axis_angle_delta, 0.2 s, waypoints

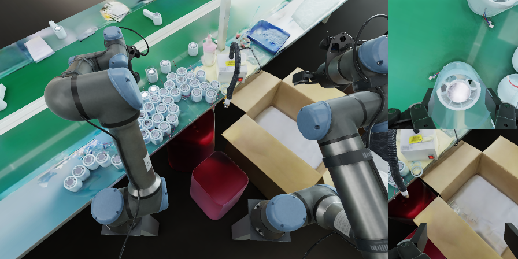R 380 -362 428, 49 2 -87, 0 -100 -2, 87. L 648 369 81, 0 0 -100, -42 -91 0, 62. Camera -130 2 1019, 48 2 -88, 4 -100 0

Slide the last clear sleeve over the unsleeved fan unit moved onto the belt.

right gripper: 8.7
left position: 0.0 0.0 -0.6; rotation: 0.42 0.88 -0.24 0.1; gripper: 2.2
